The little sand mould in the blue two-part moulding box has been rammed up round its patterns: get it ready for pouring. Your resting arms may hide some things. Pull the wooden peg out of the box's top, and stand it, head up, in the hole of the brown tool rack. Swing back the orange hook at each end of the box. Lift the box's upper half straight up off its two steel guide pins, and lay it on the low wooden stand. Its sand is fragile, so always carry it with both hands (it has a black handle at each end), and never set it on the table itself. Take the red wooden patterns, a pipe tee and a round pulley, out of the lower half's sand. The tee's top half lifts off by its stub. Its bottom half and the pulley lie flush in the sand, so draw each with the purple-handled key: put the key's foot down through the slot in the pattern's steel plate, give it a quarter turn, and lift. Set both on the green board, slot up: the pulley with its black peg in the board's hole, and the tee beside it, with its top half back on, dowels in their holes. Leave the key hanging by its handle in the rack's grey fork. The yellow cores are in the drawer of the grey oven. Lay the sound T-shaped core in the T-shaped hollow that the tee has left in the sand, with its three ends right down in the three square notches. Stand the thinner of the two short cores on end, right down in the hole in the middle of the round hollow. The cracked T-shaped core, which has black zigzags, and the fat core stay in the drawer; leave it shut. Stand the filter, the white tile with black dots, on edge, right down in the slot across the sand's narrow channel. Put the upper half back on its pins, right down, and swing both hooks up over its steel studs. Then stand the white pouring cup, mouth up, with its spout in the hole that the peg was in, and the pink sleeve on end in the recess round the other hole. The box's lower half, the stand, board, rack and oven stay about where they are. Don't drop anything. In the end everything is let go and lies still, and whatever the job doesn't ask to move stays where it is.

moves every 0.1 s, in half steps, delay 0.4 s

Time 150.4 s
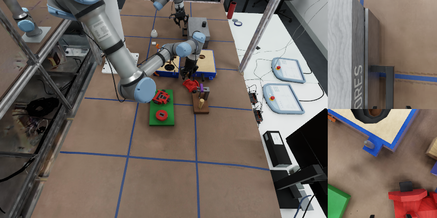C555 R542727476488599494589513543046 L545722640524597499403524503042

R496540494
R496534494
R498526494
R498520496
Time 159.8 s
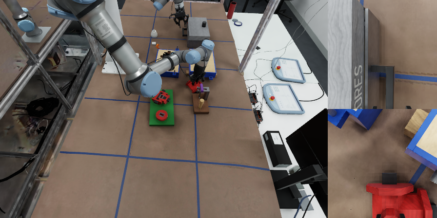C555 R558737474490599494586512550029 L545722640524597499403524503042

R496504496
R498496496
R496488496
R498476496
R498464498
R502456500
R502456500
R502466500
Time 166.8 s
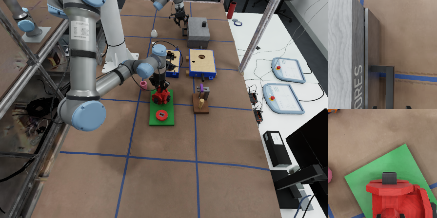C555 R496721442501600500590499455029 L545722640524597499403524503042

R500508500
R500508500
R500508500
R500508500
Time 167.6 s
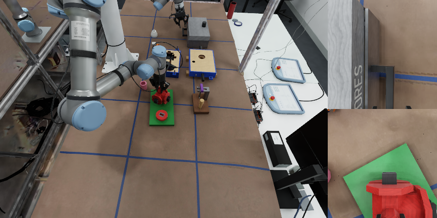C555 R496723442501600500590499455029 L545722640524597499403524503042

hold
hold
hold
hold
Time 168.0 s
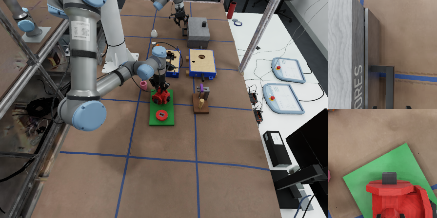C555 R496723442500600500589499455029 L545722640524597499403524503042

R500504500
R500508500
R500508500
R498508500
R498506500500500500514
R498504500500500500514
R498502500500500500514
R498502498500500500514
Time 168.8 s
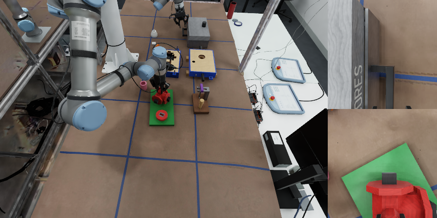C555 R496724442500600500590499456029 L545722640524597499403524503042

R498500498500500500512
hold
hold
hold
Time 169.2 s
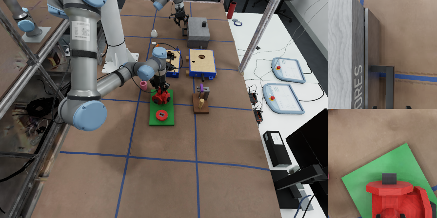C555 R496724442501600500590499456043 L545722640524597499403524503042

hold
hold
hold
hold
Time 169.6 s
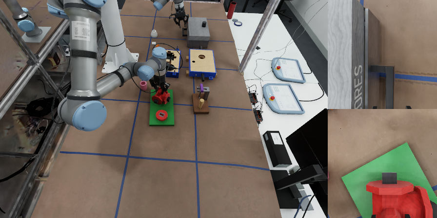C555 R496725442500600500590499456042 L545722640524597499403524503042

R502488502
R502476500
R502466500
R502458500
R502466500
R500476502
R500486502
R500492502
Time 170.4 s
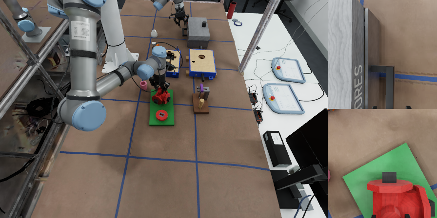C555 R496722442501600500590499456042 L545722640524597499403524503042

R502496500
R502498500
hold
hold
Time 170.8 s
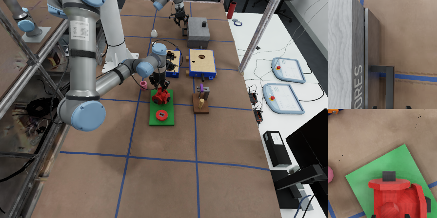C555 R496719442501600500590499456042 L545722640524597499403524503042

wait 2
L502512498500500500490
L504522498500500500490
L506534496500500500490
L508542495
L510546495500500500494
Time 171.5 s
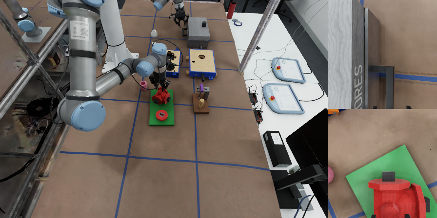C555 R496718442501600500590499456042 L545722640524597499403524503042

L510548495
L512548497
L512550497
L510538499
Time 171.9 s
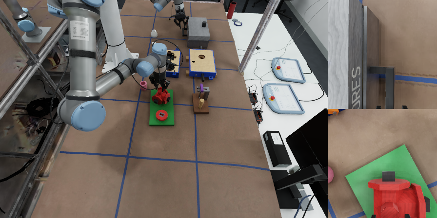C555 R496719442501600500590499456042 L546726640524597499403524503032

L506528500
L504518500
L502514500
L502510498
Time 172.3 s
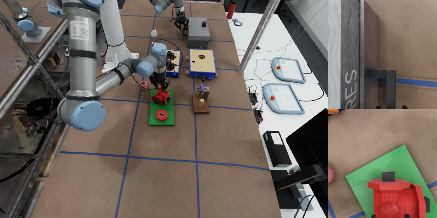C555 R496719442501600500590499456042 L547731639524597499403524503032

L502508498
L502506498
L500504498500500500468
L500502500500500500468
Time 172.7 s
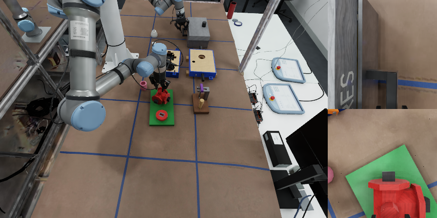C555 R496719442501600500590499456042 L548734639524597499403524503032

L500502500500500500468
hold
L500500500500500500475
L502500500500500498483
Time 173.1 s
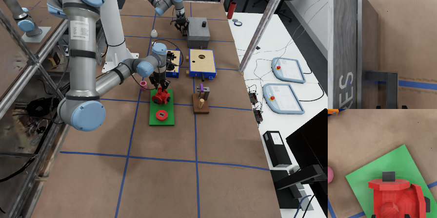C555 R496719442501600500590499456042 L548734639524597499403524503032

L498494502500500498483
L498494502500500498483
L498494502
L500494502
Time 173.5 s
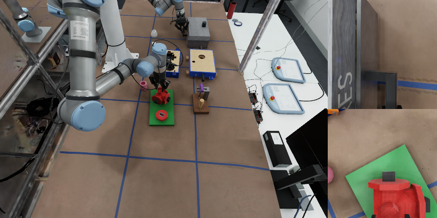C555 R496719442501600500590499456042 L548734639524597499403524503018

L500494502
L502494500
L498494500
L494494500
L482494499
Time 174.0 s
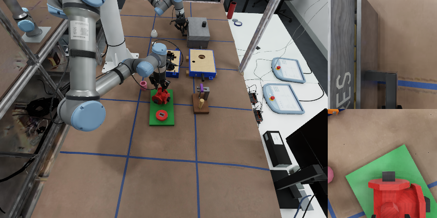C555 R496719442501600500590499456042 L547734640524597499403524503018

L472494500500500502490
L464494500
L458494501
L454494501500500504490
L454496501
L460496501
L460496501
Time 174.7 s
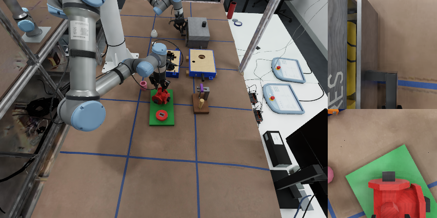C555 R496719442501600500590499456042 L543734640523597499403523503018

L458496501500500502490
L454496499500500504490
L452496499
L450496499
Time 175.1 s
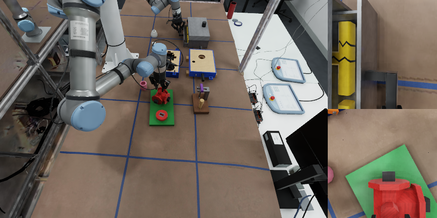C555 R496719442501600500590499456042 L538734640522598500402522503018

L450496499498500504490
L458496499
L458496499
L456496499498500504490
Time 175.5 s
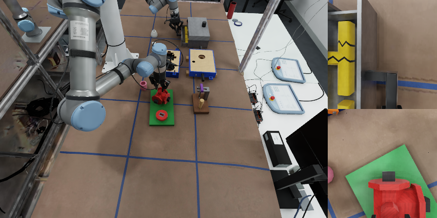C555 R496719442501600500590499456042 L532734640520598500402520503017

L454496499
L452496499
L450496499500500504490
L450496499
